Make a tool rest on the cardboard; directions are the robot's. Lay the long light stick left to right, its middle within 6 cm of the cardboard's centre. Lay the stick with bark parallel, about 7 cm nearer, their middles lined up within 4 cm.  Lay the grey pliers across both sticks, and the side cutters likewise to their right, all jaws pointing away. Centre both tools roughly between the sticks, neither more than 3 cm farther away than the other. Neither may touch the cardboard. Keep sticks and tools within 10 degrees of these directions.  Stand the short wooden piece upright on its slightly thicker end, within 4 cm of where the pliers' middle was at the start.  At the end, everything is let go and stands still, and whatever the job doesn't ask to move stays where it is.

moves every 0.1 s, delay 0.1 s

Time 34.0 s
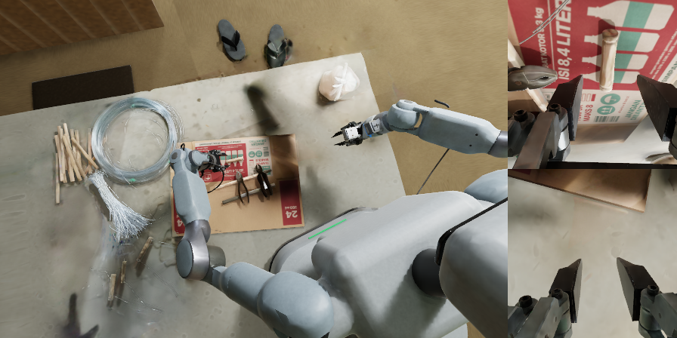C581 R585782322448585496470486594031e690674283 L472802305543588518477492597044e467696215

hold
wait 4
L507511502
L512521505
L514525505
L510522503e523516514
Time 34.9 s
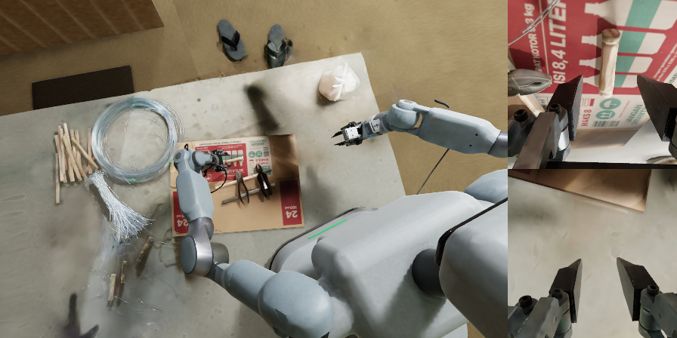C581 R585782322448585496470486594031e690674283 L476807306544588518477491597044e470698217

L505516503e523515511
L507511504
L501506501500499499460
L499502501500499500460
L498499503500499500466
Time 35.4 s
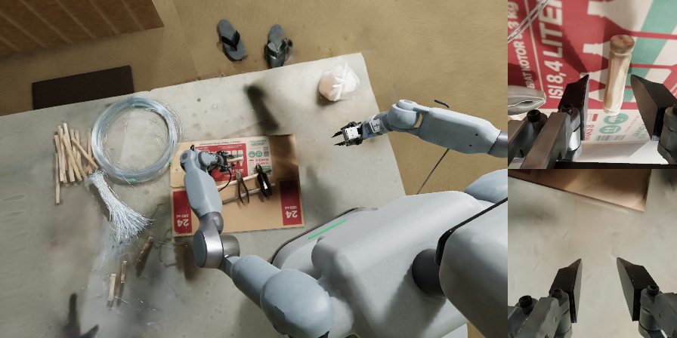C581 R585782322448585496470486594031e690674283 L479814307544588518477492597024e476703221

L499499502500500500486
L499499502500500500486
L499499502500500501486
L500488501
L500477501
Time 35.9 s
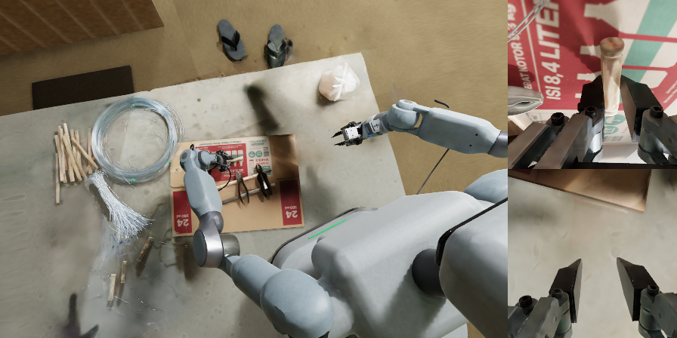C581 R585782322448585496470486594031e690674283 L478813307544588517476493597014e476703221

L499472501e501505484
L499470501e504506486
L502476503
L500483502
L499493499
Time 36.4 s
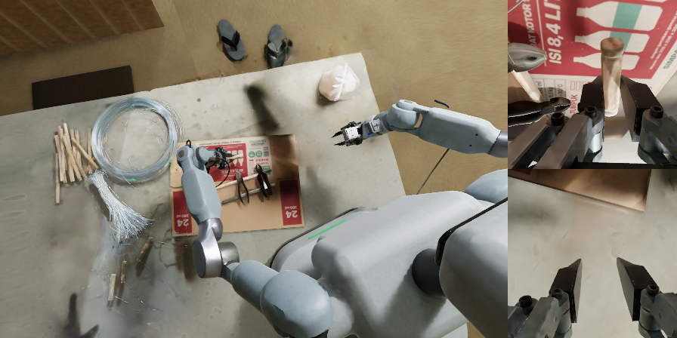C581 R585782322448585496470486594031e690674283 L479801308544588518477492597014e476704215

L499498499
L499500498
L499500498
L498500498
L498501498
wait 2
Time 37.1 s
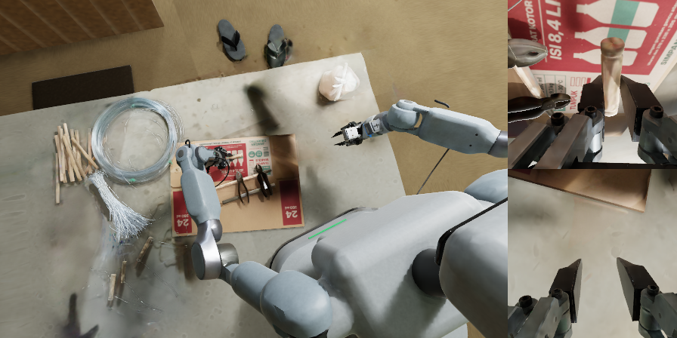C581 R585782322448585496470486594031e690674283 L478800308544588518477492597014e476704215

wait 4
L505499502499504504490
L509499504498508508490
L521496510498516516490
L528495514498522522490
L536493517500526524490
L536493516501526525490
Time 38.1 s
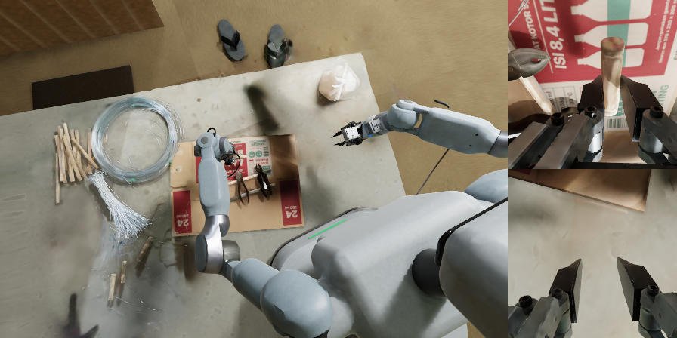C581 R585782322448585496470486594031e690674283 L483800309521598506501494600014e477704218

L535494515504526525490
L537494516506526524490
L536495514508526523490e505501507
L537496512510526523490e505501505
L536496512512526522490
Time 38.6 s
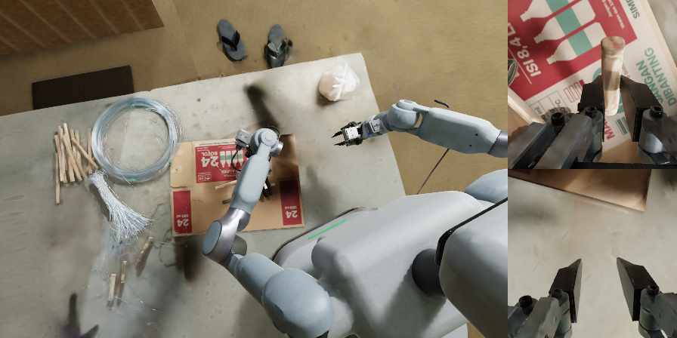C581 R585782322448585496470486594031e690674283 L496798316478597515545496589014e481705222

L539496512514526520490
L538498510515526519490
L537499508516526518490
L536500507518526516490
L535502506519526514490e503506485
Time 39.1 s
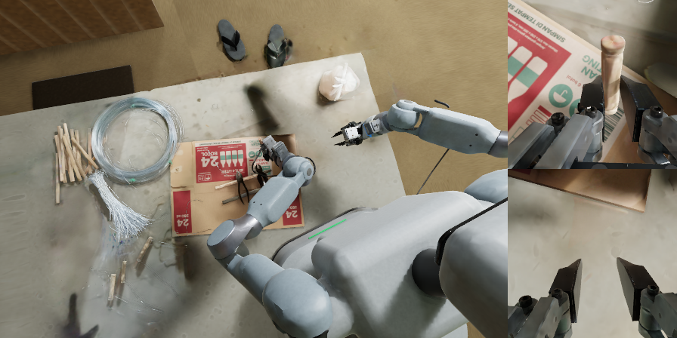C581 R585782322448585496470486594031e690674283 L510794325461574555580498560014e483707221

L529506504519524512490e504506485
L526509503518522510490
L517517501512515507490
L509525499507509504490
L506520501503504502490
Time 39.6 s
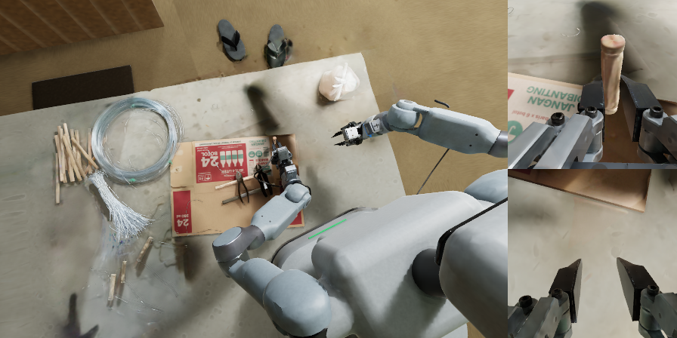C581 R585782322448585496470486594031e690674283 L523797329476546585596499527014e485709216

L501516499
L502510500
L503509500
L503506500e506504496
L503502500e504503495
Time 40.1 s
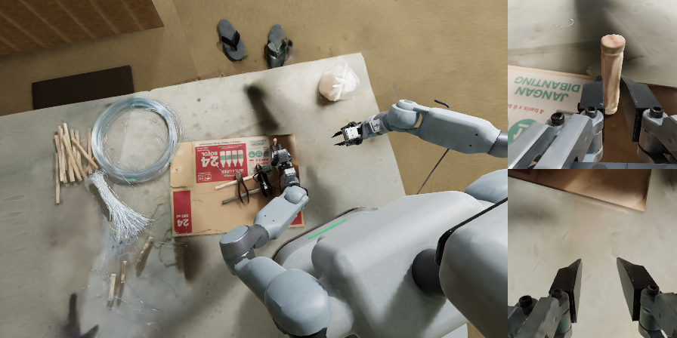C581 R585782322448585496470486594031e690674283 L523803329477545586597501525014e490711217

hold
L502499501
L502499501
L502500501
L502500501
L502499501
hold
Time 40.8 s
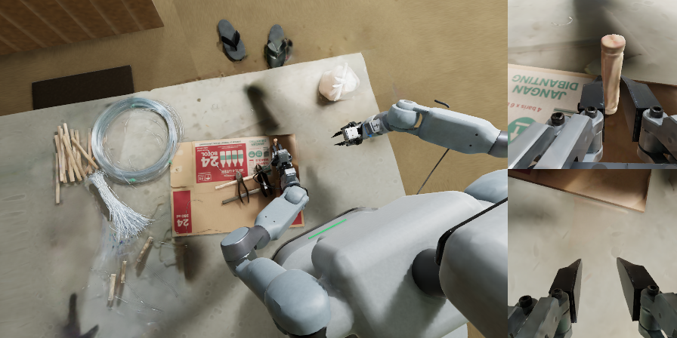C581 R585782322448585496470486594031e690674283 L524804329477545586597501525014e491712216

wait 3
L500500500500500500528
L500500500500500500528
L500500500500500500524
L500500500500500500508
hold
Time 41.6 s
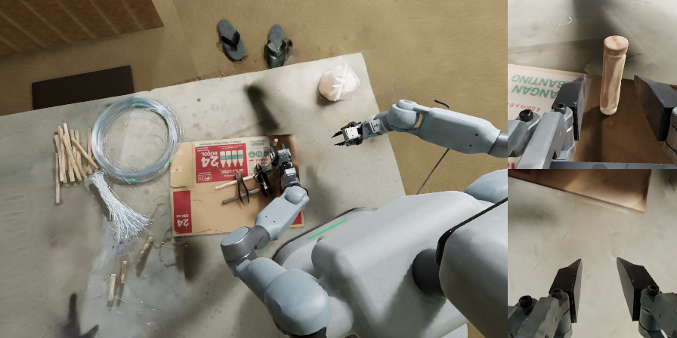C581 R585782322448585496470486594031e690674283 L524804329477545586597501525040e490712216

hold
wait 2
L502487493
L504475486
L502467480
L499465478
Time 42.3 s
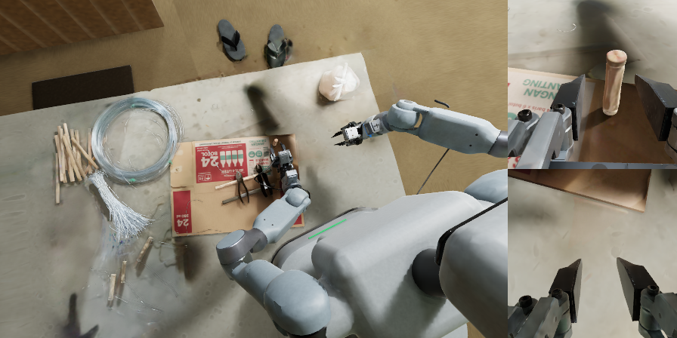C581 R585782322448585496470486594031e690674283 L524798325476545586597501526041e486710213

L481473476498501498500
L467482476496501498500e465479468
L448488474495500499500e462473463
L442490471494500498500
L437491469493500498500
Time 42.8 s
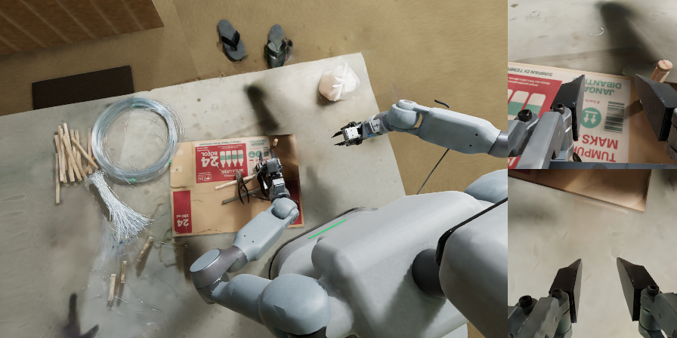C581 R585782322448585496470486594031e690674283 L508788313478551583597501525041e470699199

L436489472494500499500
L437488474495500499500e473460465
L436489472494500499500e478459464
L435491470494499499500
L435490470494499499500
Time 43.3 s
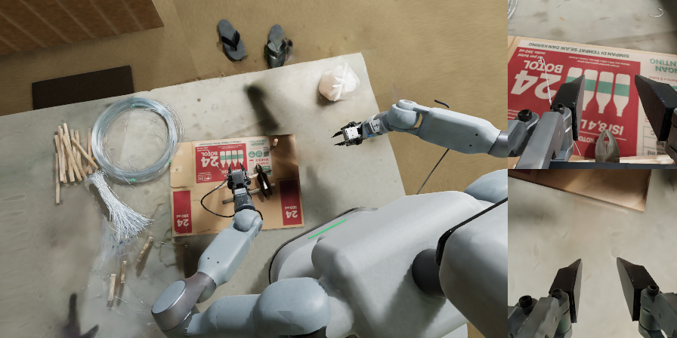C581 R585782322448585496470486594031e690674283 L477784298480561577597500524041e454679183

L436491470494500499500
L433489472494500499500
L437491474494499500500
L441491476495499500500e497473483
L457494482496500500500e499482487
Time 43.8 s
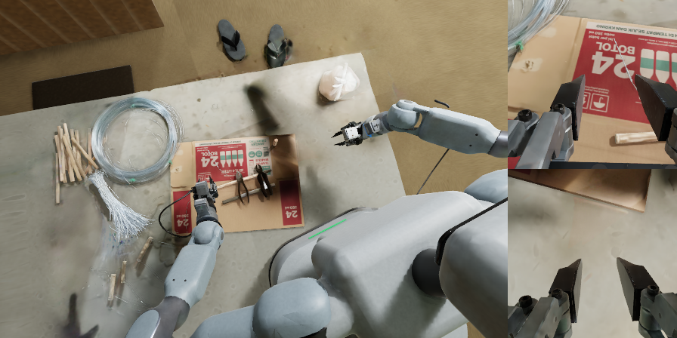C581 R585782322448585496470486594031e690674283 L447780284483569570597500524041e448660173

L464497484497499501500
L481499490
L486499493
L494500497
L495500498
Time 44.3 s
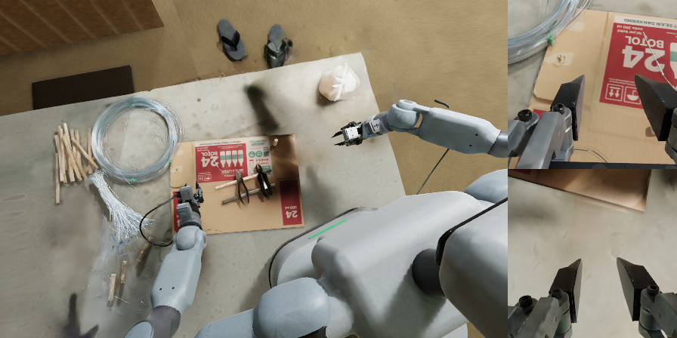C581 R585782322448585496470486594031e690674283 L436779279482572567597501525041e447655170

L497499499
L497499499
L498500499
L498500499
L498500499
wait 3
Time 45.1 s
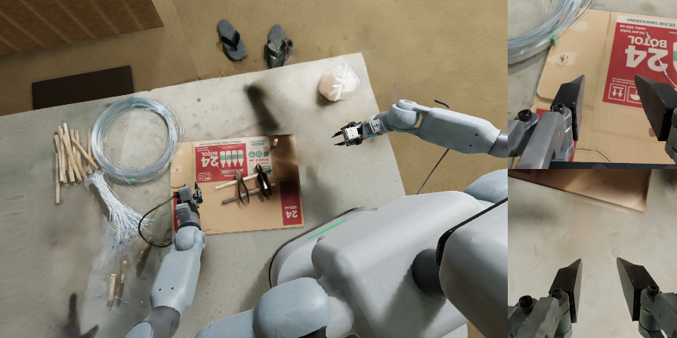C581 R585782322448585496470486594031e690674283 L435779278482572567597501525041e447654170

hold
hold
hold
hold
hold
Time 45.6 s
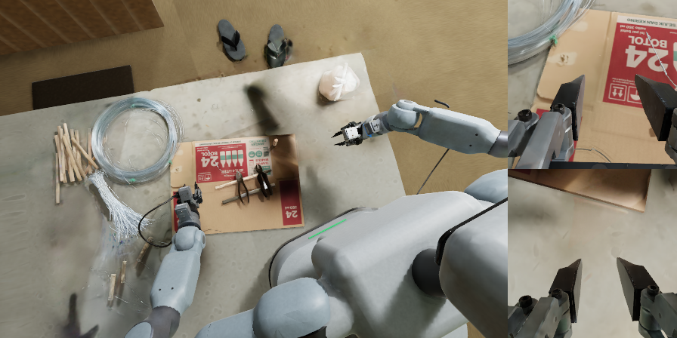C581 R585782322448585496470486594031e690674283 L435779278482572567597501525041e447654170

hold
hold
hold
hold
hold
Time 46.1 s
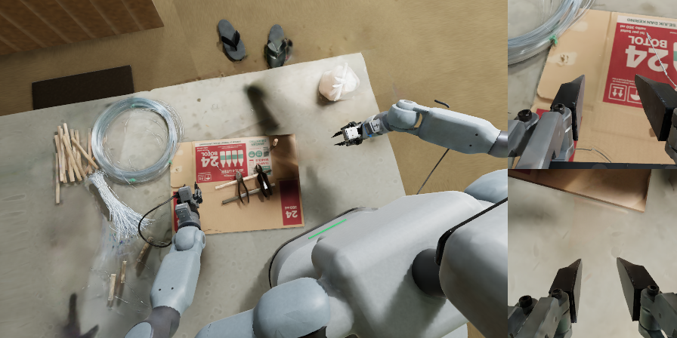C581 R585782322448585496470486594031e690674283 L435779278482572567597501525041e447654170

done
